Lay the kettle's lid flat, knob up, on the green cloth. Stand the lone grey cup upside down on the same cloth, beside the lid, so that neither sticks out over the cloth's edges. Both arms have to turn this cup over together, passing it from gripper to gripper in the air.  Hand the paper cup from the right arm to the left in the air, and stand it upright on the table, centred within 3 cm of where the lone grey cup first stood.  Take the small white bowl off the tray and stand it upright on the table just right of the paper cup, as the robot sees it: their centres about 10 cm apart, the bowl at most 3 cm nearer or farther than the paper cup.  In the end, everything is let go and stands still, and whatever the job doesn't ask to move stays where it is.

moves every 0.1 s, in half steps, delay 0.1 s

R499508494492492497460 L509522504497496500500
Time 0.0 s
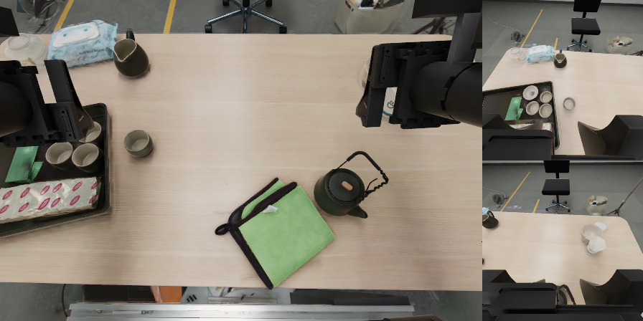C564 R557584311497568573600497507074 L432590302495567574600499507073

R496516488487486494460 L517544507494494498500
R494532474475472487470 L530586514487486498500
R490554459459460481491 L540632516478482497500
R488576445445452478507 L544664517469476495500
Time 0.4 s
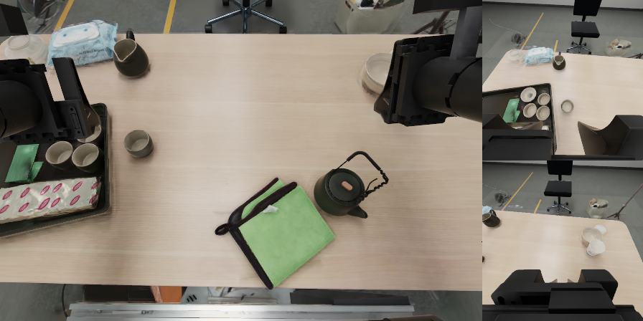C564 R557582311495568573599494513026 L435592304495566575600499508073

R488588435437448475500 L539672518468472497500
R489592426433446474500 L528638515477472498500
R488588420433442474500 L521606512486476500500
R485582421434440475500 L508566506493480500500
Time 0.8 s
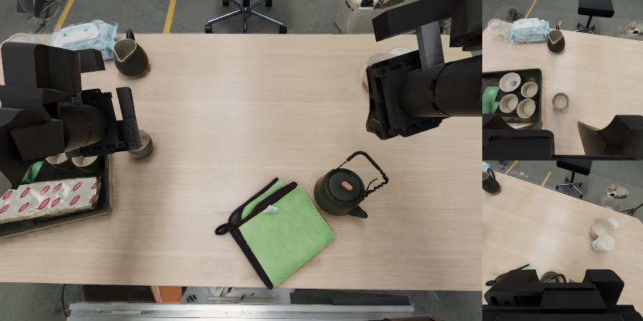C564 R556591307491583555593487534029 L443613307491577563599498516073

R488578420434440475500 L500544500494486501500
R490572421437444475500 L496538492493490503500
R493568424439446476500 L496538488490494503500
R497554432448454480500 L496540485489494502500
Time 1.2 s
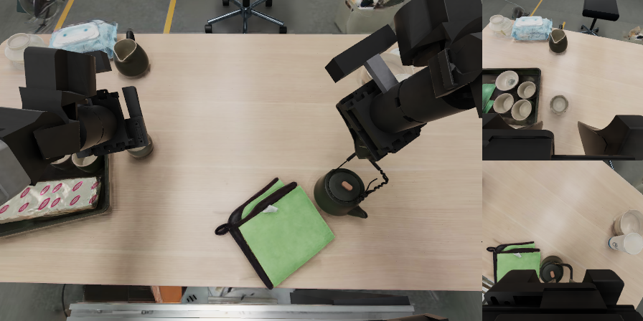C564 R553601300490595530579489560029 L444615309488576564598497521073

R503544441456464483500 L497542483489496502500
R507528456468476487500 L497538483489496502500
R507520466475484490500 L498528486492498501500
R507516473481490492500 L500510493
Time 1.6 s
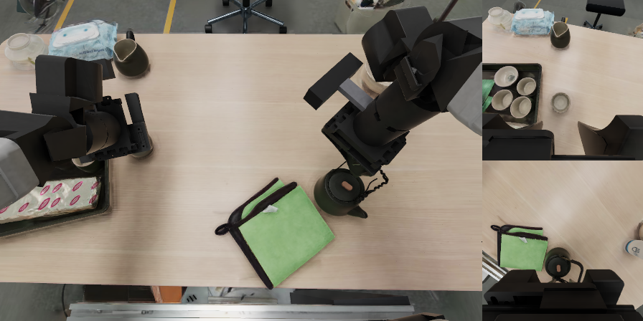C564 R552606295492599515569495572029 L443619308486578561597499523073

R506514477483492493500 L500502497
R505514479483492493500
R505514479483494493500
R504514481485494494500
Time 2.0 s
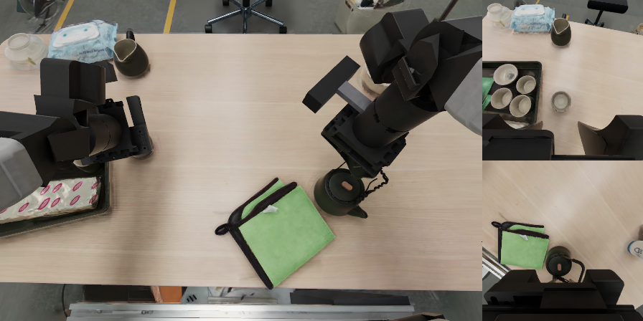C564 R552606294493599512567496574029 L443620307486578561597499524073

R505508486491498496500
R503504492
hold
hold
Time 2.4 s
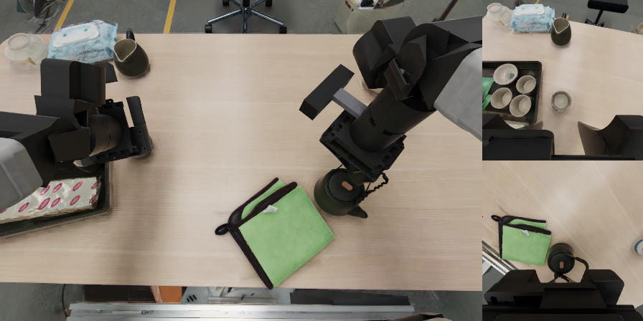C564 R553608292495600507566498575029 L443620307486578560597499524073

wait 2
R493522503 L497516515
R488544504 L494534530
R487560505500500500500 L490552542
R490564510 L488558545
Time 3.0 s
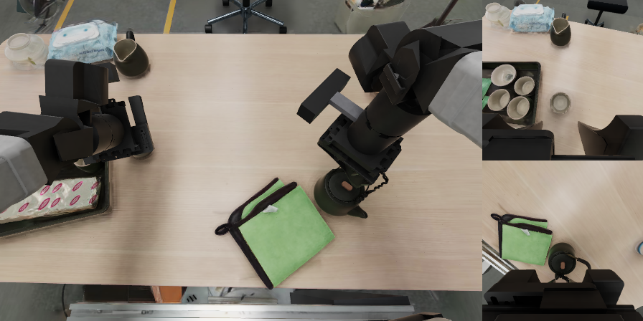C564 R552610291495600505565499576029 L444623309486578560597499524073

R492548519506502502500 L488544538
R493542524510504503500 L488530538
R493538524510504503500 L492524536504504501500
R493540520509504501500 L492524531
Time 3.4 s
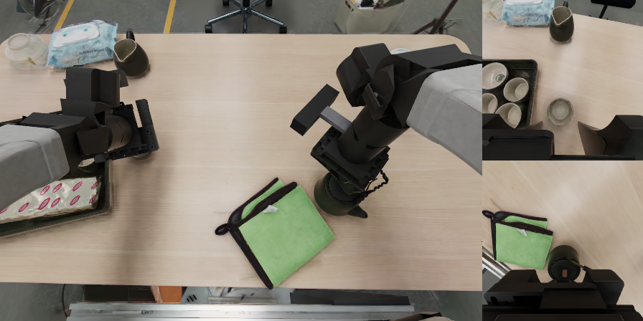C564 R551617290496600503564500577029 L442630313485579559597500525073

R494532515508504503500 L493518527
R494524515508504503500 L493512524
R495516514508504503500 L491508526
R495512514506504502500 L491510526
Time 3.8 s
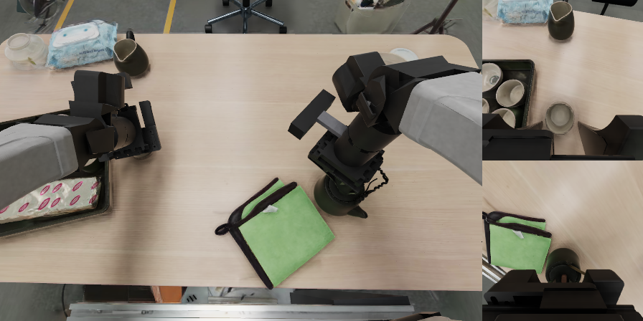C564 R551620291495600504564500577029 L442634316484579559597501525073

R496512509506504502500 L491512526
R497512508504504501500 L493512527
R497512508504504501500 L495506524
R497508508503504502500 L497500522504504498500
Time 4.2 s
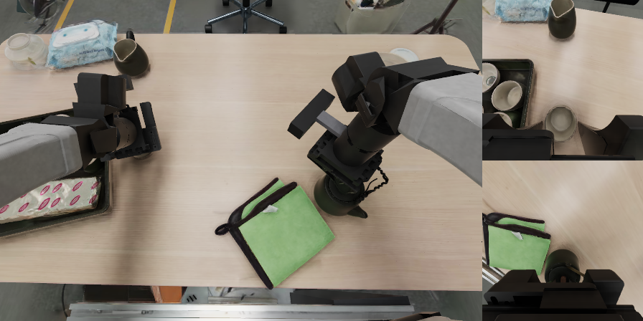C564 R551621292495600505564499577029 L441637317484579559597501525073

R498506506 L498494520504504498500
R497506505 L498494520504504498500
R497506505 L497494518
R498506503 L497494518
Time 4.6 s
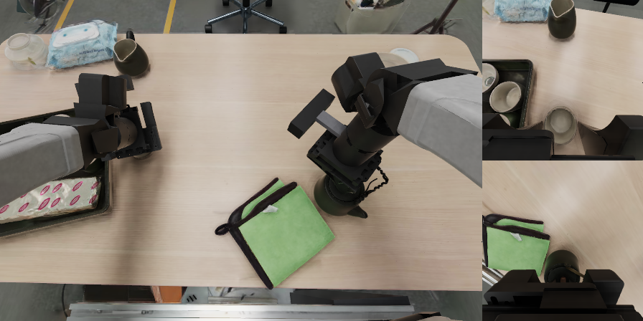C564 R551621292496600506565498576029 L441637317484579559597501525073

R498506503 L498494516
R498506503 L501492516
R498506503 L502490514
R498506503 L501494508
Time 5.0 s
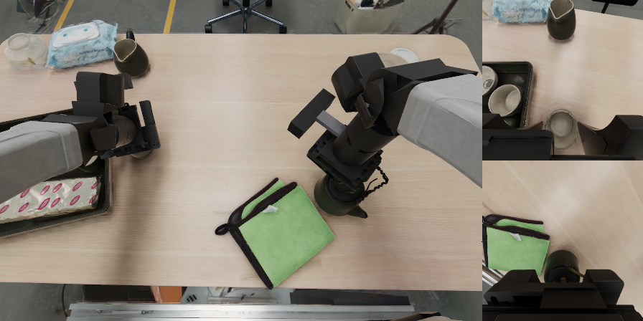C564 R551621292496600506565498576029 L440637319485578560597500524073

R498506503
R498506503
R498504503 L498502496
R498504503 L500502497
R498506503 L500502497
R498506503 L500502497
R498506503 L500502497
R498506503 L500502497
R498504503 L500502497
R498506503 L500502497
R498506503 L500502497
R498504503
R498506503
R498504503
R498506503 L500502497
R498506503
R498504503502500501471 L500502497500500500475
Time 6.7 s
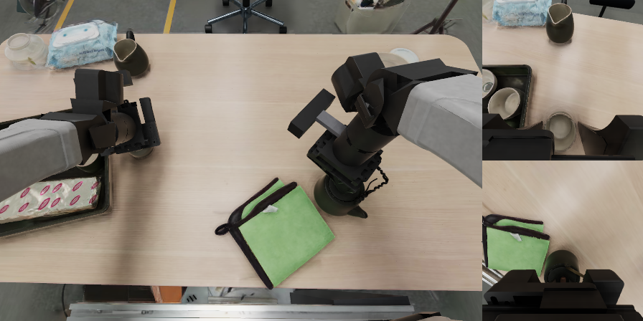C564 R551621292496600506565498576029 L440636320486578561597500523073

R498504503502500501471 L500502497500500500475
R499506502500500503483 L500502497500498500487
R499506502500498503491 L500502497500498500491
R499506502500498503491 L500502497498500499491
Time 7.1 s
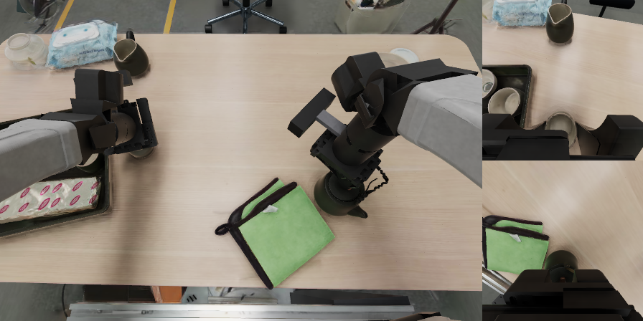C564 R551621292496600507565498576009 L440636320486578561597500523057

R499506502500500500491 L501502496498500499491
R499478502 L501484496
R500452500 L501468496
R500428500 L499440494
R500408497 L501412496
R500426493 L500410500
R503450482 L500416503508498499490
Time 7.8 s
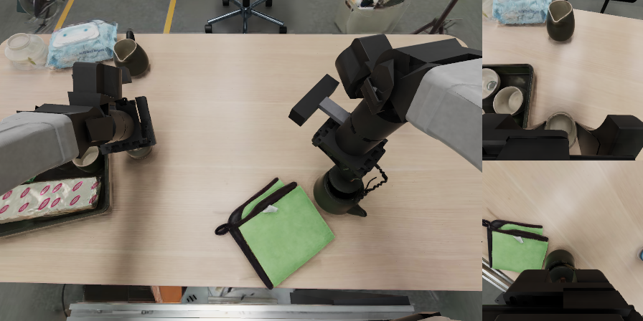C564 R550614296495599510566496575009 L440633319485580558597501523057

R505470469490498500491 L500434500507498497490
R505474472490498500491 L500448497
R505474476493498500491 L501450498
R505474479494498501491 L500450503506500499490
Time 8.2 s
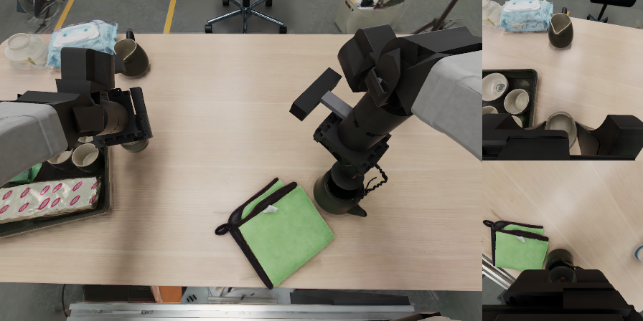C564 R550612295495600509565496575009 L440627318485581557597501523057

R503476482 L501452506508500499490
R502478487 L501456506508498499490
R503484490 L501456506510498500490
R500488493 L501456506510500500490
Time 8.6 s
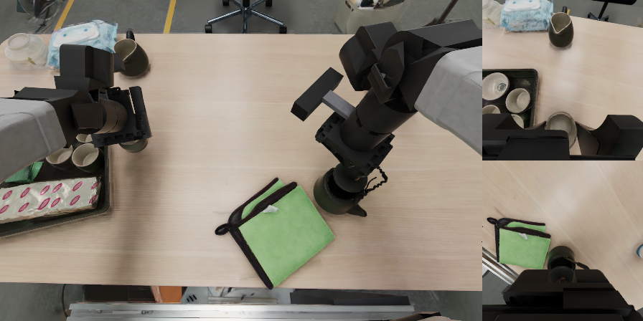C564 R551610293496600506565498576009 L440627318485581557597501523057

R500492497 L503456507511500498490
R497496500 L501460508511500498490
L501472508508500499490
R498500503 L502490504
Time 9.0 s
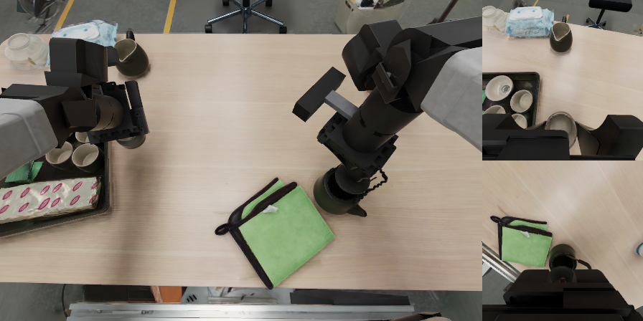C564 R551609292495600506565498576009 L440621319486578561597500523057

hold
L501508498
L501508498
L501508498
L501508498
L501508498
L500506497
L500506497
L500506497
L500506497
L500506497
L500506497
L500506497
L500506497
L500506497
L500506497
R489500495501492498491 L510502493493498490490
R479500485501482498491 L520496489487498481490
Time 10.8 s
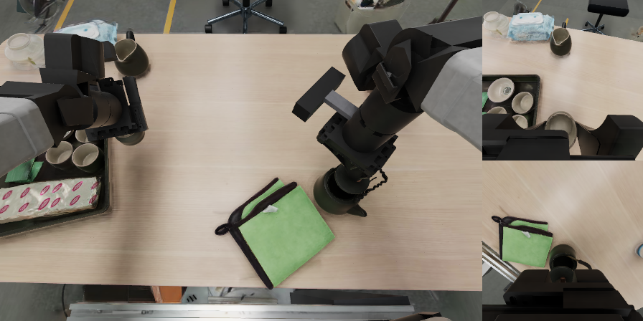C564 R550609292495600506565499576009 L440621319486578561597499524057

R460500469501464498491 L537484482479498463490
R446502452500448497491 L552468483477496449490
R438510436495438497491 L562458478472496439490
R437518430493434495491 L572458471467496432490
